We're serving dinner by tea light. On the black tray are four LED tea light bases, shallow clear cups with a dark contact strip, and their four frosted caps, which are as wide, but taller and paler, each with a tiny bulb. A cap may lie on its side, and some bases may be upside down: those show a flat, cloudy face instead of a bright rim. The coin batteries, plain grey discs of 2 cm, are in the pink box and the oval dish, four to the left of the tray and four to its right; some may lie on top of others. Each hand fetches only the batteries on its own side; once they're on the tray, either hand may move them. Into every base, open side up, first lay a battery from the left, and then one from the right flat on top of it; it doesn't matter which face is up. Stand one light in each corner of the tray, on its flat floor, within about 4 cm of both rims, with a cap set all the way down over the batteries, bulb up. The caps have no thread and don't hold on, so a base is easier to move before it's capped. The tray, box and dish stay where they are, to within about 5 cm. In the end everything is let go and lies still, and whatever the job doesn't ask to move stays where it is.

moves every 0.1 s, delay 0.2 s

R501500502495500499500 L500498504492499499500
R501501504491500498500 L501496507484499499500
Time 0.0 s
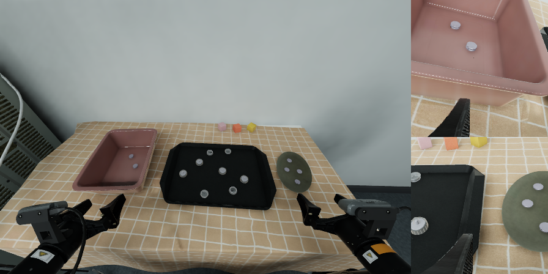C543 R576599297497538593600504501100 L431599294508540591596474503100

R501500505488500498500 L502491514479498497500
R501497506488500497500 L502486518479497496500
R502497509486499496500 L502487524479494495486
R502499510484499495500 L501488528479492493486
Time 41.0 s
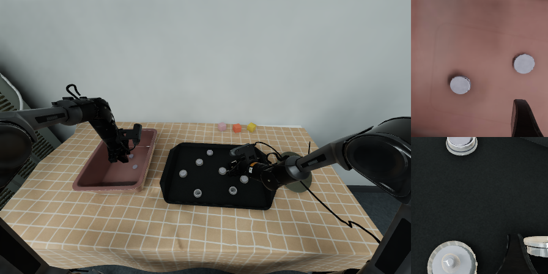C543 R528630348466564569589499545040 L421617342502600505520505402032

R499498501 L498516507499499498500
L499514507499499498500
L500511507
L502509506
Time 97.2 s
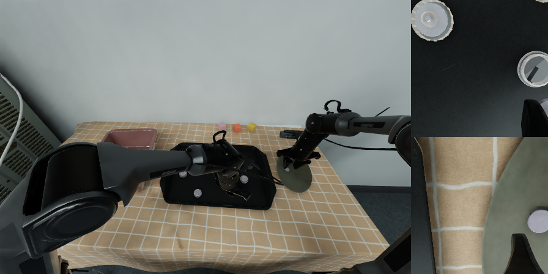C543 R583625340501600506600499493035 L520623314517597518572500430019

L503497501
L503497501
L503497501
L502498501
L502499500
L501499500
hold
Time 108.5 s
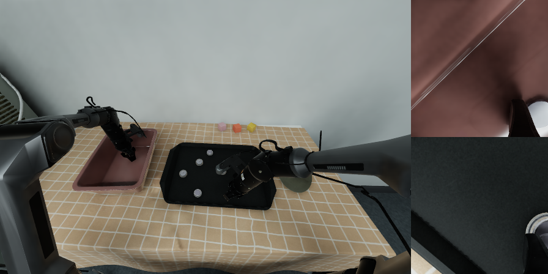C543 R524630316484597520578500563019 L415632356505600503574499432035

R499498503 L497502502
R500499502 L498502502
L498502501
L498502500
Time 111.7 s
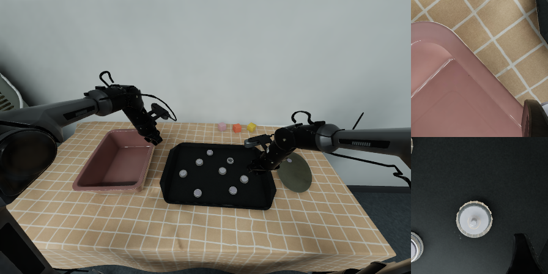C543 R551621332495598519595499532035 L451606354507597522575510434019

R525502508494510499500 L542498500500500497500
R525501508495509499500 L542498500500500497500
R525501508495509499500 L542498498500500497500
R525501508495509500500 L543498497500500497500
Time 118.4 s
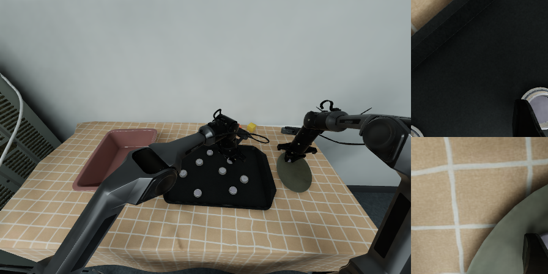C543 R591632354500600507599500487019 L526628352520596521572500431031

R491479499502497499495 L487475485500500500500
R482472500505495499505 L483483480498500501500
R472470499506492499500 L481491477498500502500
R464472499506489499500 L482494477498500502500
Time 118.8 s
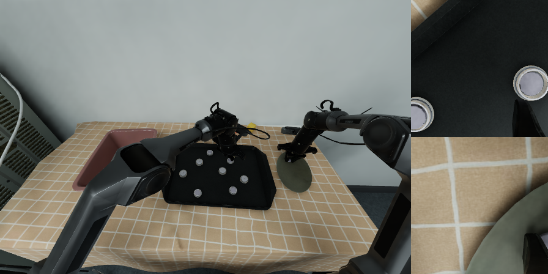C543 R590631353500600507599500488019 L522621348519596520572500431031

R460477498505488499500 L482495477498500501507
R459479499506488499500 L482495478499500501507
R459481500506488499500 L482496478499500501506
R459481500507488500500 L482497478
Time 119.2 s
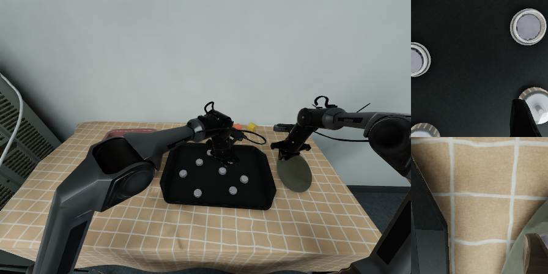C543 R578626351500599510600500500019 L515620339515598516572500431037

R459482500507488500500 L482498478499500500505
R459482500507488500500 L482498478
R458482500507488500500 L482498478500500500500
R458482500507488501500 L482499478500500500500
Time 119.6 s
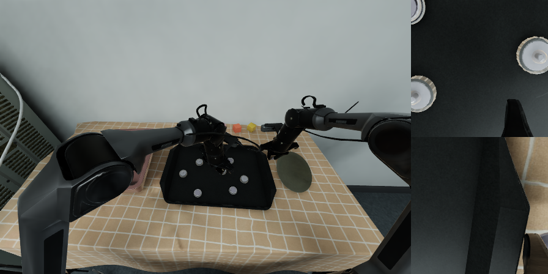C543 R565624350498599514599500513019 L508620331513598514572500431042

R458483500507488501500 L482499478500500500500
R458484500507488501500 L482500478500500500500
R457485500507488501500 L482500478500501500500
R457485500507488501500 L482500478
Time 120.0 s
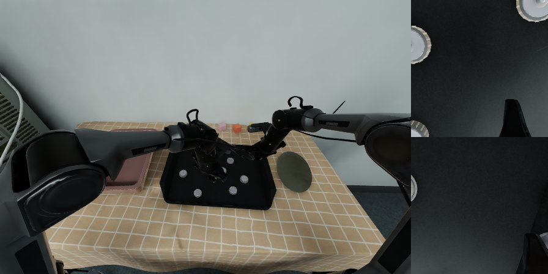C543 R552622349495598518597500526019 L502620323512599512572500431042

R458486500507489502500 L483501480500501500500
R461486501507490502500 L485501483
R472486503506493502500 L491500489
R475488504505494502500 L492500490500500500500
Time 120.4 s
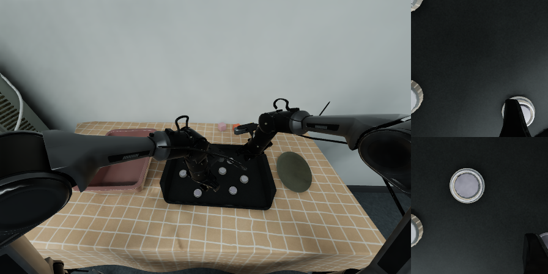C543 R539621348491597521593500537019 L496620316510599511572500431042

R477490504504494501500 L493500491
R480491503504495501500 L494501492
R481493503503495501500 L494502493
R484494503503496501500 L495502494501501500500
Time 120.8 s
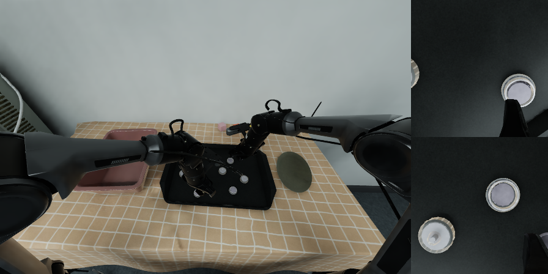C543 R533621347489597522591500543019 L493621313510599510572500431042

R486495504503496500500 L495501495
R489495504503497501500 L495502498
R491495505503498501500 L495504502500500500500
R493495506503499501500 L495505504
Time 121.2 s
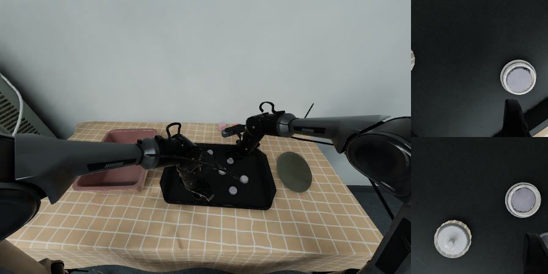C543 R530623347489597521589500545019 L491622310509599509572500430042

R493496506 L494507506
R494494505 L496507505
R494492505 L497506503
R494490505 L497505502
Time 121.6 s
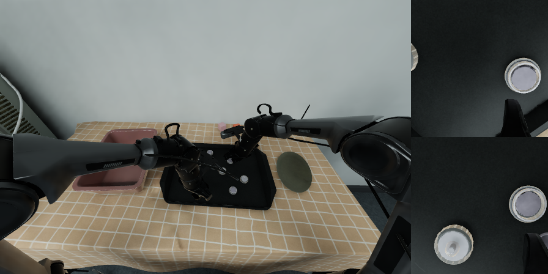C543 R530625347489597521589500545019 L490622312509599510572500431042

R494490504 L498504501
R494490504 L498504501
R494489504 L498504501
R495491504 L498503500
R497492503 L499502500
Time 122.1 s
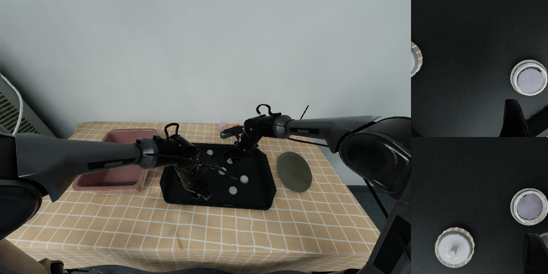C543 R529624348488597522589500546019 L490623312509599510572500430042

R499494501
R500496500
R501498500
hold
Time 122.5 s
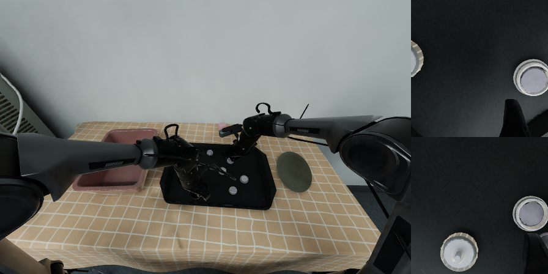C543 R528623349488596524589500546019 L490623312509599510572500430042

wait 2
R498507503 L505506505
R495513505499500499500 L508510510501500499500
R494516507 L511512513
R494516506 L511507512
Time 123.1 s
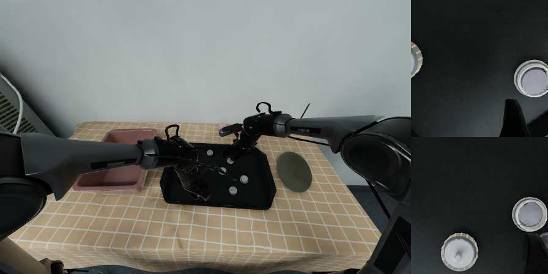C543 R527623349488596524589500546019 L490626312508599509572500430042

R496513505 L508506508
R497510504 L505505505
R498508504 L503506503
R498507503 L501507502
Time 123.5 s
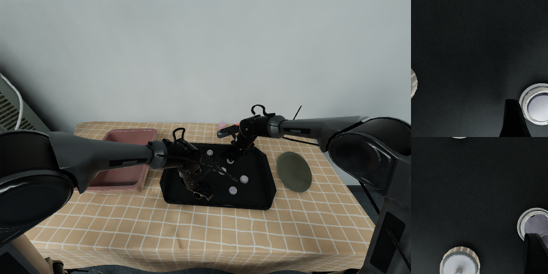C543 R526626351489597523589499546019 L492629315509599510572500430042

R498507503 L500508500
R498508503 L499509499
R498508503 L499507499
R498507502 L500504499
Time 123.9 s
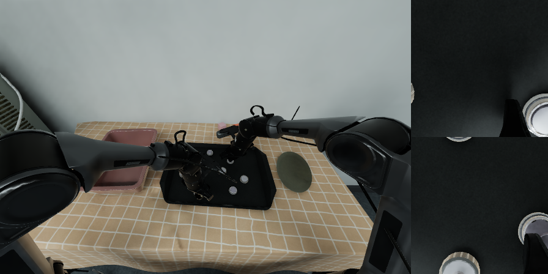C543 R526627351489597523589499546019 L492631315510599510572500430042

R499506502
R499505501
R499505501
R499505501
R499504501
R499502501
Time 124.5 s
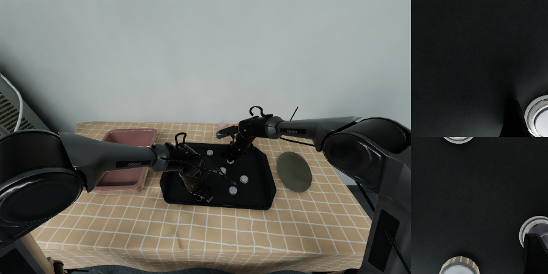C543 R526628352489597523589499546019 L492632315510599510572500430042

hold
hold
R500500500500500500514 L500501500499500501476
R500500500500500500513 L500501500499500500476
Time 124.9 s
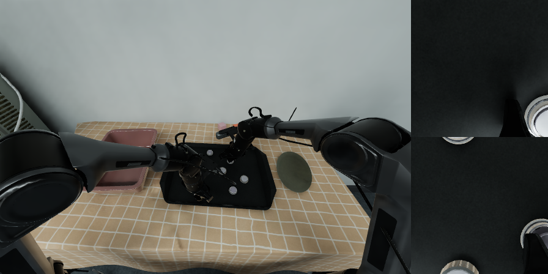C543 R526629352489597523589499546019 L492632315510599510572500430042

R500494499500500500508 L501494500499500500487
R500487499 L501487501500500500492
R500488499 L495478500501504499492
R501490498 L488470500503509498492
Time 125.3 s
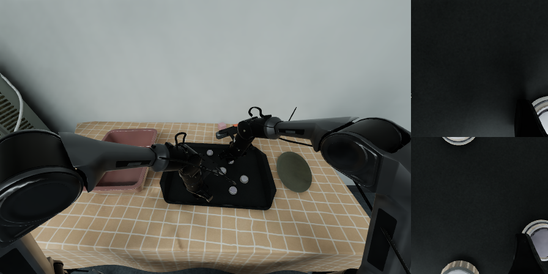C543 R525628352489597523589499546031 L492632315510599510572500430028

R501493498 L476471500503513499490
R501495498 L466479499502515501490
R501492496497500499500 L461489498500514502490
R501489493495500498500 L463494497499513502490
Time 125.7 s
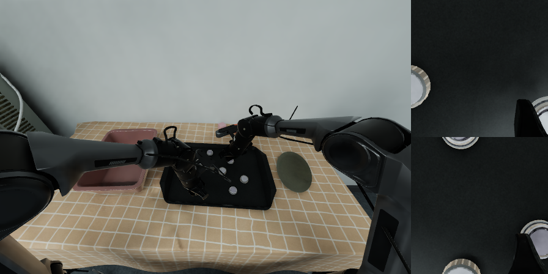C543 R525627352489597523589499546031 L485625315513598512562501421028

R501490494495500498500 L474495497499510502490
R500491492495500498512 L478495498499508502490
R500491492494500497512 L481495498499506501490
R499492492495501498506 L483495498499504501490
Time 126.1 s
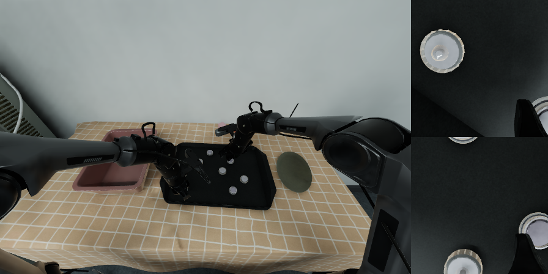C543 R525625351491598519589499547036 L477625315513599510553502415028

R499495492495500498500 L485496498499503501490
R500498492495500498500 L487496498498503501490
R501499493495500497500 L488497497
R501500494496500498500 L491496497
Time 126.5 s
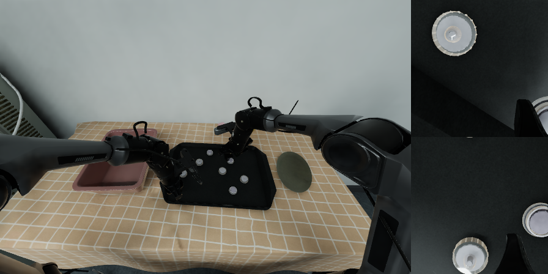C543 R525622349493599515589500546042 L473625316512599509550501413028

R503504496 L494498497
R505507499 L496500498
R506508502499501500500 L497502498
R506508502 L498502499
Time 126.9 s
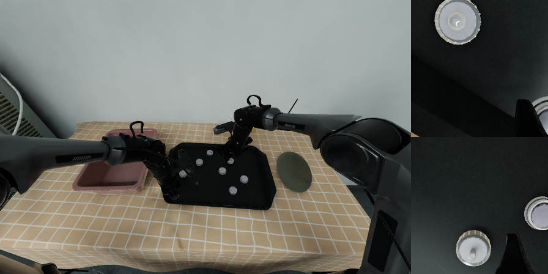C543 R525621348494599513589500546042 L471626315512599507549501413028

R506506502
R505505500
R505505499
R504505499 L499498500
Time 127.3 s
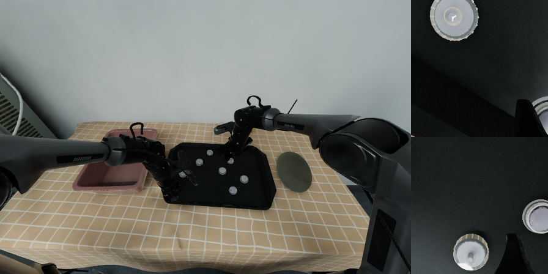C543 R525622349493599514589500546042 L470626315512599507549500413028

R504505499
R503505499
R502503499
hold
hold
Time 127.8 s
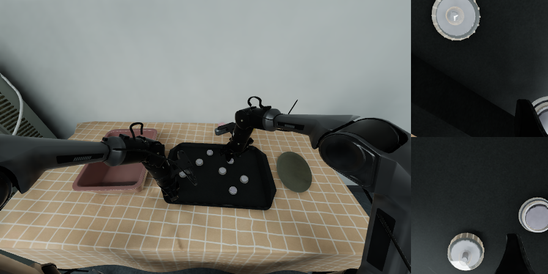C543 R526623349494599513589499546042 L470626315512599507549500413028

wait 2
R496506506
R494511512501500500500
R493512515
R494507513
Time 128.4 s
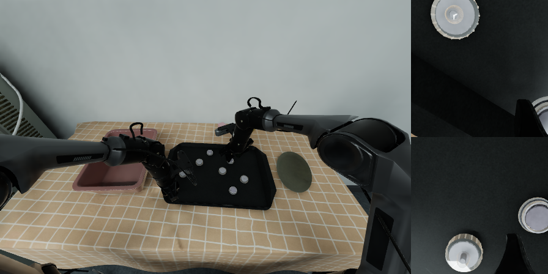C543 R526626350495599512589499546042 L470626315512599507549500413028

R497506508
R499506505
R500507503
R500508501
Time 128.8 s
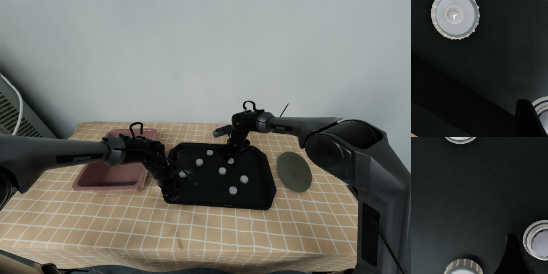C543 R525629353494599513589499546042 L470626315512599507549500413028

R501509499
R501509499
R501508499499499500500
R500505500
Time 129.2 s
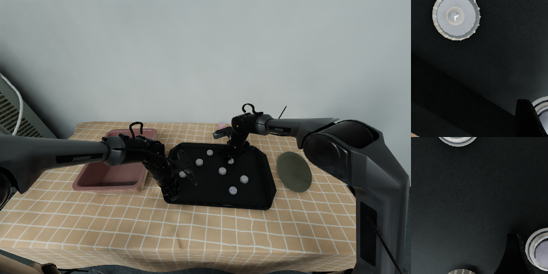C543 R525632352494599513589499546042 L470626315512599507549500413028

R500502500
R501502500
R501502500
R501502500
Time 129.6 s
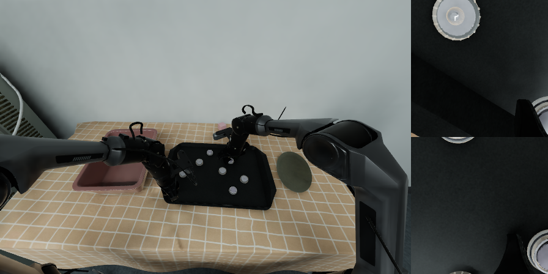C543 R525632352494599513588500547042 L470626315512599507549500413028

R501502500
R501502500
R501502500
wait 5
R500501500500501499477 L501507500
R500501500500500499477 L502514499
R500494500500500500487 L501517499
R500486500501500500492 L501519498
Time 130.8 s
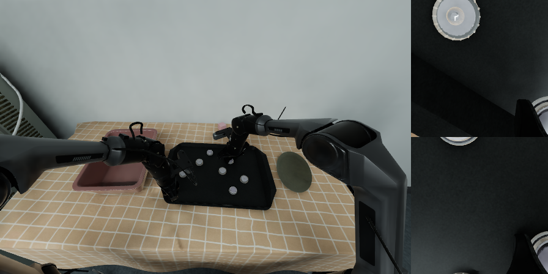C543 R524632353493599513588500547028 L470626315512599507549500413028

R503482501501499500492 L500516497
R505477502503498500492 L500514497
R511474505503497501490 L500511497
R514472508504496501490 L500510497
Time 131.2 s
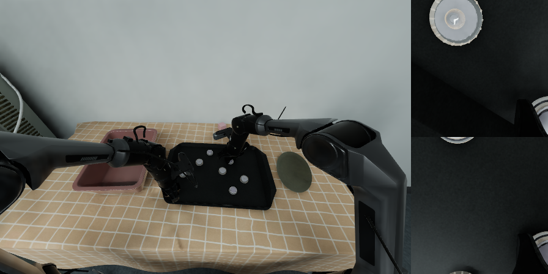C543 R526632352494599511589500546028 L471630315513599508549500413028

R518475511504495501490 L500508496499501501514
R519478511503495501490 L500508496499501501510
R519482511502495501490 L500498496499501500505
R518484510502495501490 L500489497
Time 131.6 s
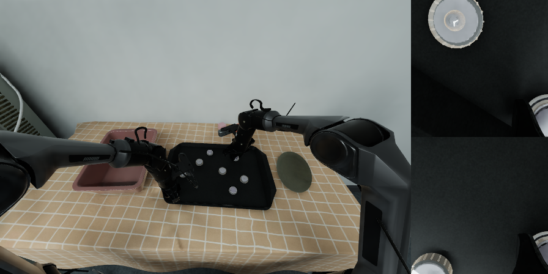C543 R532628355494599512586499550028 L471630316513599508549501413038

R517484511502495501490 L499480501503494498500
R517485510502495501490 L499474507506487496500
R516485510502496501490 L500476515507482495500
R515487509502496501490 L500483519506480495500
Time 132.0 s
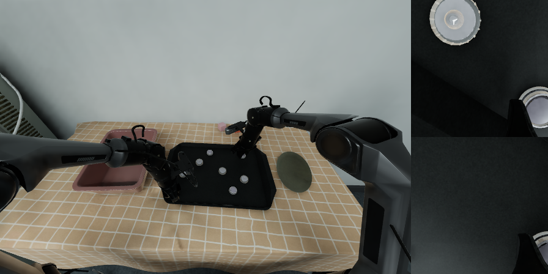C543 R540627358494599512584498554028 L471626316515598511554501416037

R513488508501497501490 L500489524505478495505
R511489508501497502490 L500491528506477495505
R509490507 L500492529505478495505
R507490506 L500494527504480495500
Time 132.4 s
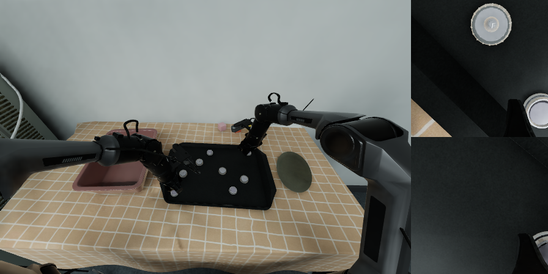C543 R546626361494599512583498556028 L471622321516597518571501430041

R503490504 L500497521503486497500
R502490504 L499499519503489497500
R501490504 L499500517502491498500
R502491504 L499500516502491498500
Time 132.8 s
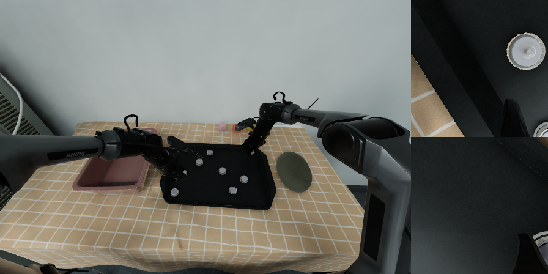C543 R549626362493599511582499557028 L471620327516596524583500444043

R500492503 L501502510502494499500
R498494502 L502504505502497500500
R496495502 L504506502
R496496501 L505508499
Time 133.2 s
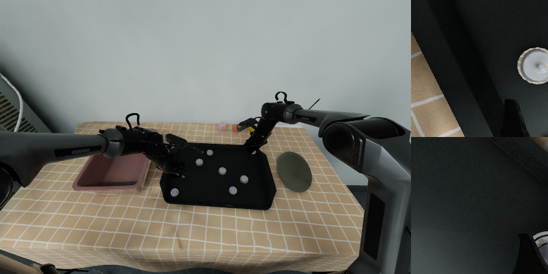C543 R550627362493599511582499557028 L471620330516595526587499451043

R496495501 L504507498
R496494501 L501506498
R496493502 L500504499
R496492502 L500504500
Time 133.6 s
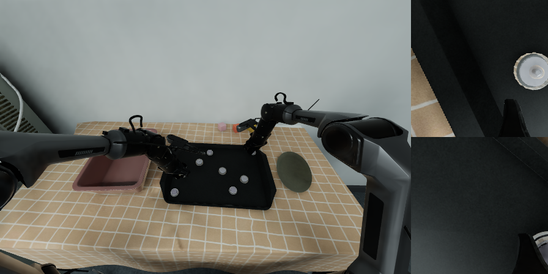C543 R550628362494599510582500557028 L473621330516595527587499451043

R496492502 L500504500
R496492502 L500504500
R496492502 L500503500
R497493501 L499502500
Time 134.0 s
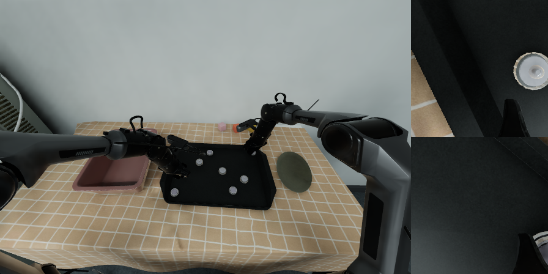C543 R550628362493599510582500557028 L473622330516595527587500451043

R498494501
R498496501
R499498500
hold
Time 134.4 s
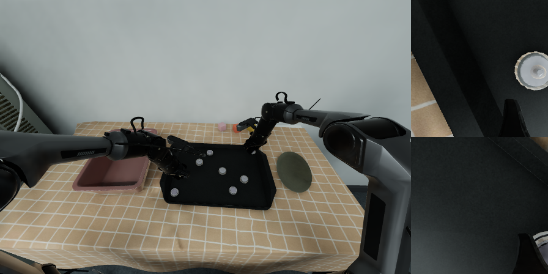C543 R550626362492599512582500557028 L473622330515595527587500451043

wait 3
L506504509
L510507516
L514507521
L512503518
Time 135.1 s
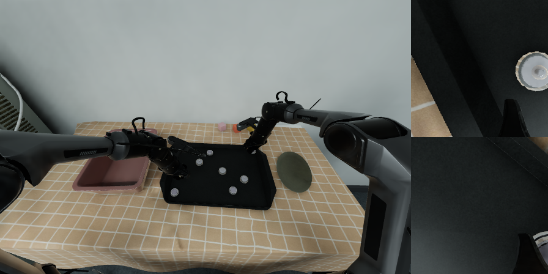C543 R550626362492599512582500557028 L473624331515595526587500451043

L507505510
L504507505
L503508503
L501508501
